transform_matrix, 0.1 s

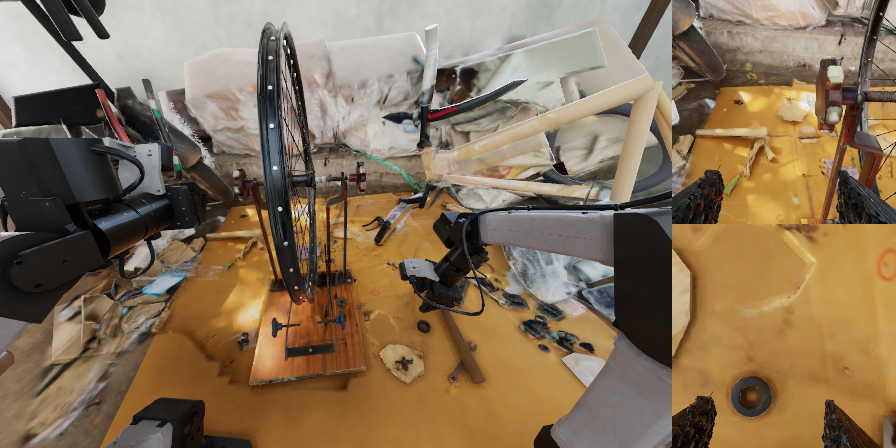R 303 -160 97, 4 39 -92, 100 1 5, 54. L 262 317 401, 97 15 -19, 16 -99 0, 57. Camera -85 6 556, 85 9 -52, 8 -100 -4
right matrix: -0.031 0.999 0.036 0.303 0.919 0.014 0.394 -0.160 0.393 0.046 -0.918 0.097; gripper: 0.054
left matrix: 0.183 0.156 0.971 0.262 0.031 -0.988 0.153 0.317 0.983 0.002 -0.186 0.401; gripper: 0.057

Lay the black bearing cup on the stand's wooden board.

right matrix: -0.051 0.998 -0.027 0.281 0.930 0.057 0.364 -0.177 0.365 -0.007 -0.931 0.083
left matrix: 0.185 0.155 0.970 0.262 0.030 -0.988 0.152 0.317 0.982 0.001 -0.188 0.400; gripper: 0.056
